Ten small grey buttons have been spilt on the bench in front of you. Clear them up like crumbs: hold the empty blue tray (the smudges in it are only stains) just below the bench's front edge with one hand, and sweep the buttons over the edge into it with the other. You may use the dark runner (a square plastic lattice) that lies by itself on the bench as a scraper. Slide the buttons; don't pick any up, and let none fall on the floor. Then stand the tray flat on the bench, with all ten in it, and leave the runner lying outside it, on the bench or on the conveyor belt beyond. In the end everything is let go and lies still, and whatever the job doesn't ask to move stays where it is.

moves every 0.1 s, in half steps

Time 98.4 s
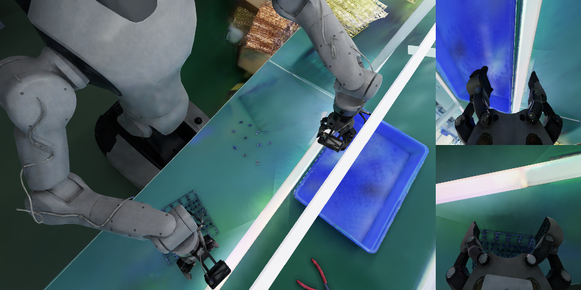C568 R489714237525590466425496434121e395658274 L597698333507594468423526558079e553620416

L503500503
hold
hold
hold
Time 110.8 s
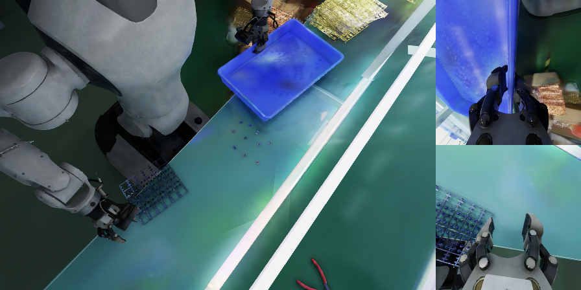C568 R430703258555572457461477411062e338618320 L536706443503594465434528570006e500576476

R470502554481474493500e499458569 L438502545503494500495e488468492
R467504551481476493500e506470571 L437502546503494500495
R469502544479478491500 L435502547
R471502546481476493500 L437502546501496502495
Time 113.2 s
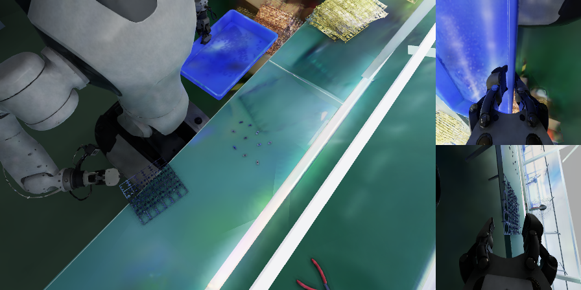C568 R412714303597516516520407470062e345632332 L477731478511593466424530557006e481594481

R506524492492492496500e497516453 L499544493
R502510499 L504534489
L504536489
L505534488
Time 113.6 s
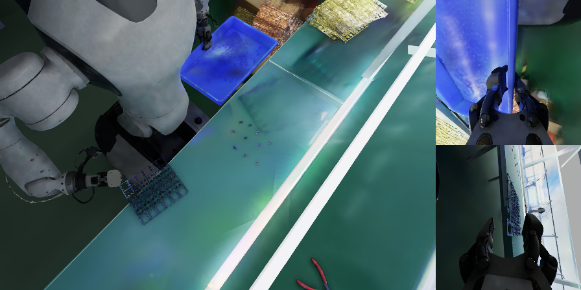C568 R413716303597515518520406472062e345634327 L479739477511593466424530557006e479601480

L505528490
Re494494484 L505520490
Re493494482 L504514489
L502512490
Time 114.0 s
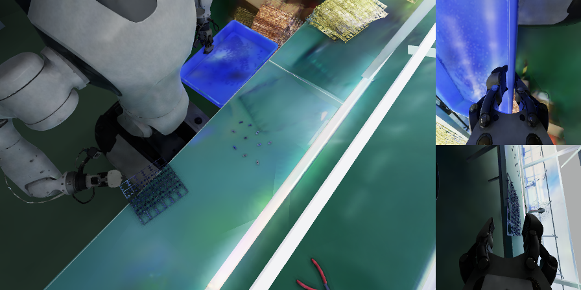C568 R413716303597515518520406472062e345633325 L480742475511593466424530557006e479605480

L502510493
L503510495
L503508495
L504508492
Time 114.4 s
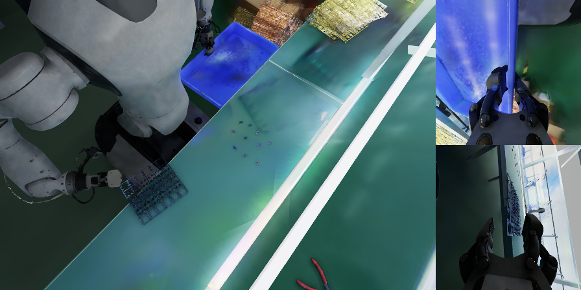C568 R413716303597515518520406472062e344633325 L481744474511593466424530557006e479606480

L500506494
L499504496
L496502498
L496502498
L494502500
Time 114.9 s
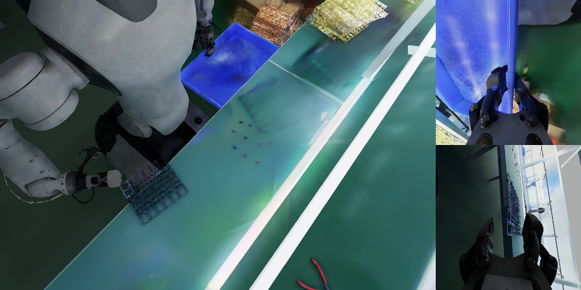C568 R413716303597515518520406472062e344633325 L482744473511593465424530557006e479607480

L496500501
L497500500
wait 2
R511504491
R521506482
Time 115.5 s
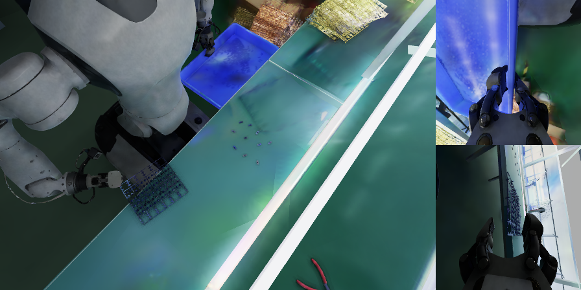C568 R414717302597516518520406472062e345633324 L481745473511593465424530557006e479607480

R532506473
R538506470
R536506472
R532504476
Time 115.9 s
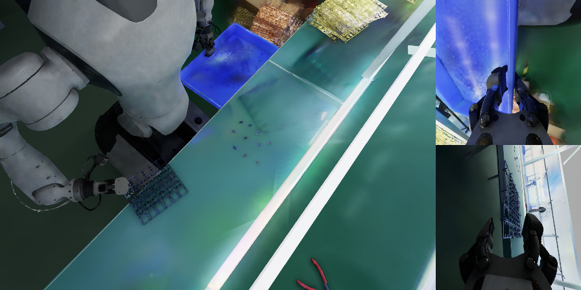C568 R420718296597516517520406472062e346637322 L481745473511593465424530557006e479607480

R518502487500498500460
R507500496500498500460
R503500500500500500460
R503500500500500500470
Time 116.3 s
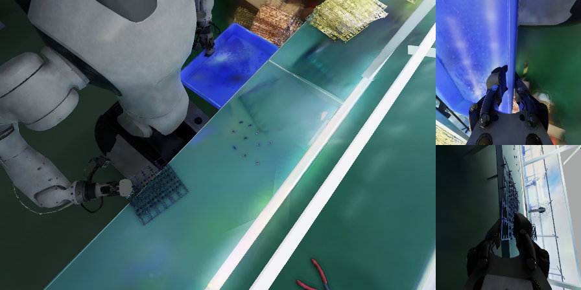C568 R422718295597515518520406472019e346638321 L481745473511593465424530557006e479607480

R501500502500500500481
R498504501501500502482
R498504501501500502483
R498504501501500502483
R503482500 L518502484
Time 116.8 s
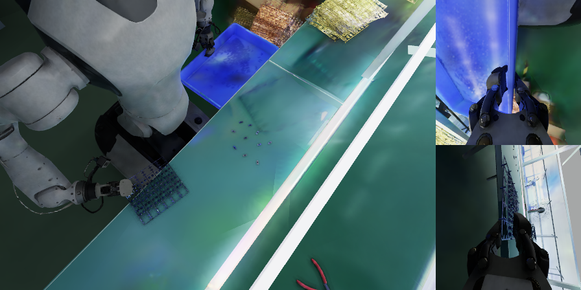C568 R423717295597515518519406473016e346636321 L481745473510593466424529557006e479607480

R506458498 L537502469
R516446500504498505486e472448492 L556498455
R527442504505498506490e473444489 L561498454
R540446510508496509493 L558496451
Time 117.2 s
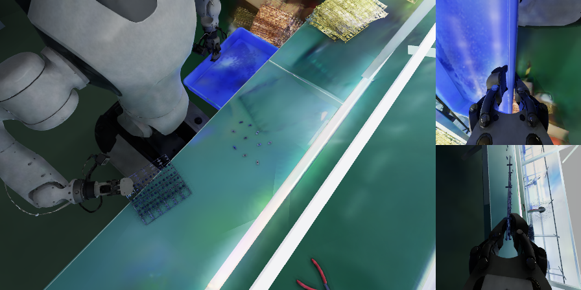C568 R426708294597517518521407471005e342629320 L489745466510593466423529557006e483606480

R546450514509496511495 L559494450
R554454514509496508500 L560492447
R560460515511496509500 L559492450
R561462514510496512496 L557492446
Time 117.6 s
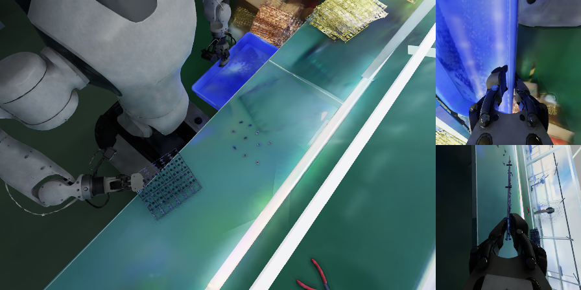C568 R438699297595525521531413462005e340623318 L501744455510594466423529557006e488605480

R561462514509496511496 L554494443
R563462515511496509496 L549494435
R564462514511496509496 L544494431
R566460512509496508496 L534494426
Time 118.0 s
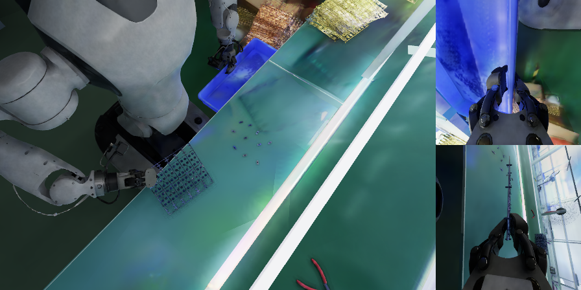C568 R449694299592531525539419457005e339622315 L508743445510594467423528557006e492606480

R567460514511496509496 L529494423
R565460515511496509496 L521494419
R567458514509496508496 L514494420
R566460512509496508496 L504494421
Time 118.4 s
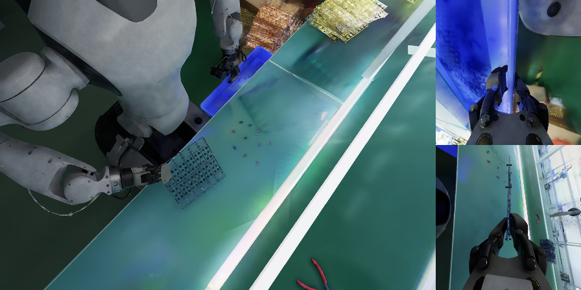C568 R462687302588538530548428450005e342627309 L511742429510594467424529558006e493610479

R567460511509494508496 L496496422
R570464511511496509496 L484496422
R573466512511496509496 L478496424
R574468513512496508496e554566449 L469496429
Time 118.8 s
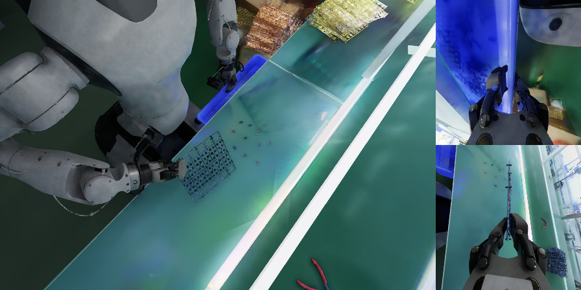C568 R475681305583543535556438444005e349639302 L507742415510594467424529558006e490616478

R574470510512496508496e563566444 L463498432
R571476513509494511496 L458498436
R574478510511496509496 L457498434
R580476511513498510496e593562458 L461498439
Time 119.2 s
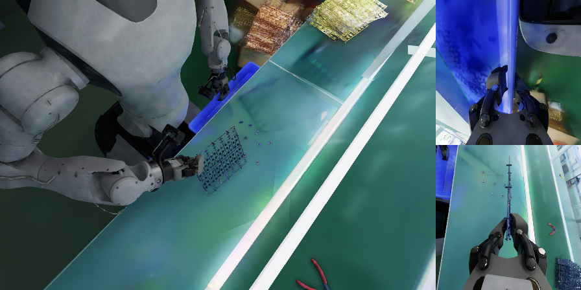C568 R489678308577548542563450440005e364653294 L498742404510594467424529558006e485622476

R580476511513498510496e597548444 L464496442
R574480510512494511496 L482496466
R576480512512496511496 L496498483
R578478512513498510496e600514444 L506500495
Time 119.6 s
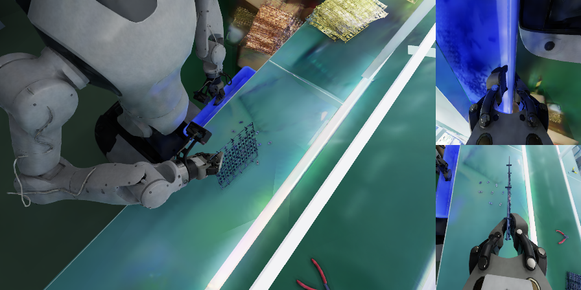C568 R503676311571550549569464437005e384661286 L494742399510593466424529557006e482626474

R577480513515496511496e596496434 L505500496
R572492507509496513496
R576492509510496512496
R575494515513496510496e589488466
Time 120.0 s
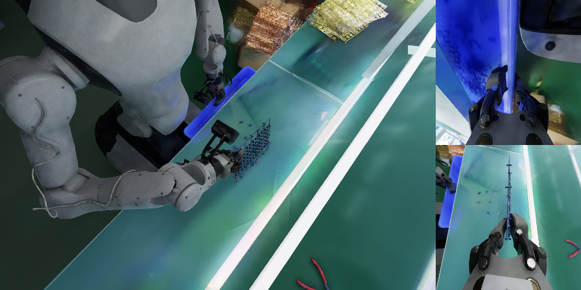C568 R517675314565553555573478436005e402661278 L495742398510593466424530557006e482626474

R574498513511498509496e582482467
R544502505504498505496
R539502506504498502496
R539508509507498505496e542486488
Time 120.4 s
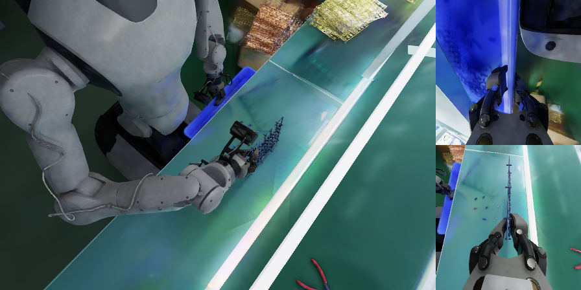C568 R526676315561553559575484436005e413659274 L495742398511593466424530557006e482626474

R540506510507498505496e543482482
R529504504
R524502506501500502496
R521502506
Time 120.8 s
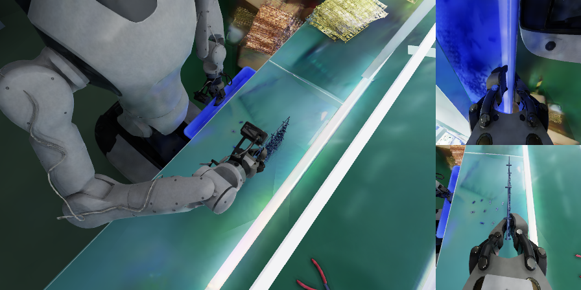C568 R532678316560553560576487436005e419657272 L495742398511593466424530557006e482626474

R520502504501500502496e518484484
R517502504503500500496e516480479
R513502500501498502496
R510504499
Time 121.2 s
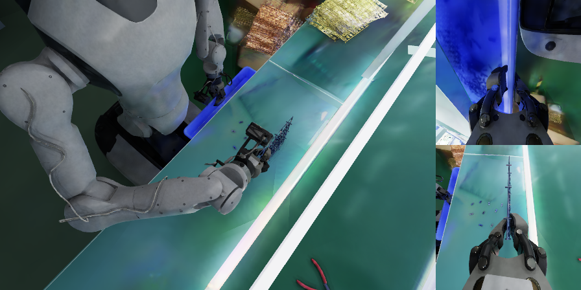C568 R534679317559553561576489436005e422655270 L495742398511593465424530557006e482626474

R513500502
R512500505503500500496
R510498505e510484487
R505496503e505484485
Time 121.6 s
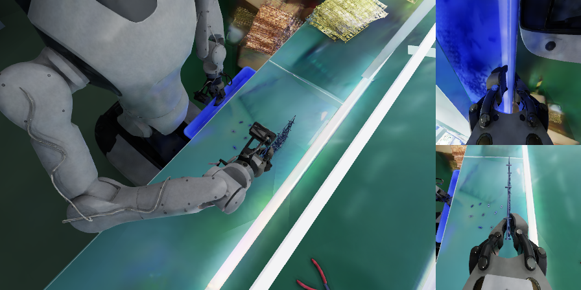C568 R536679318559552562576491436005e424654270 L495742398511593465424530557006e482626474

hold
hold
hold
hold
R501504502
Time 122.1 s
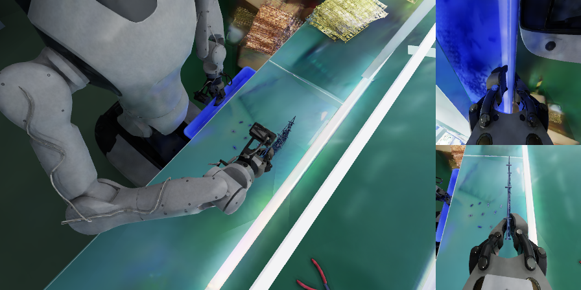C568 R537679317559553562576490436005e424653269 L495742398511593465424530557006e482626474

R501510502
R498512501
R498512504
R500512503e501490489
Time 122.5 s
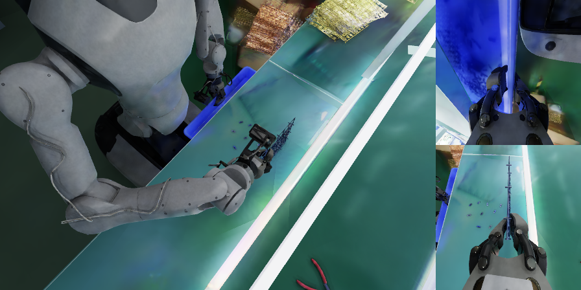C568 R537681317559552562576490436005e424653269 L495742398511593465424530557006e482626474

R500512503e501486486
R499512496
R500512497
R500512500
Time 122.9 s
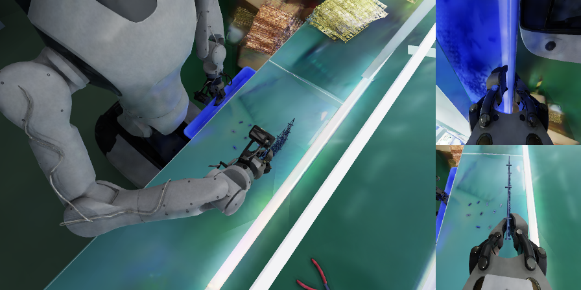C568 R537683317559552562576490436005e424652267 L495742398511593465424530557006e482626474

R498514501
R498518501e502492493
R497520503e502490490
R496520498
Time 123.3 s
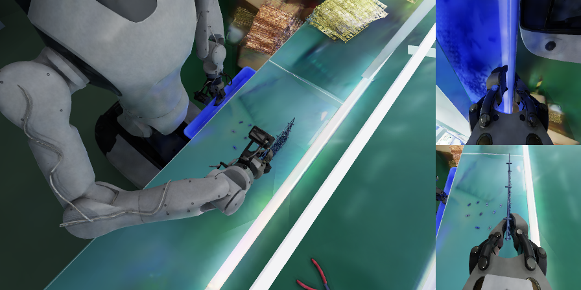C568 R537684318559551562576490436005e424651266 L495742398511593465424530557006e482626474

R497520497
R497520497
R500500500500500500496
hold
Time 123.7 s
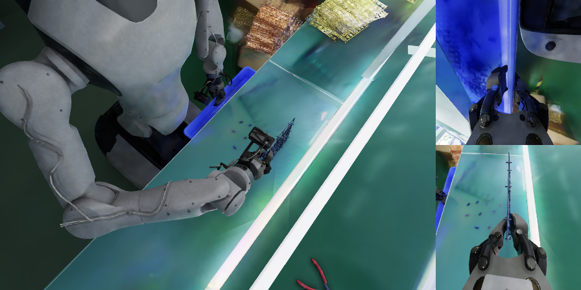C568 R537685318559551562576490436005e424651266 L495742398511593465424530557006e482626474

hold
hold
hold
R495502504
R489502509
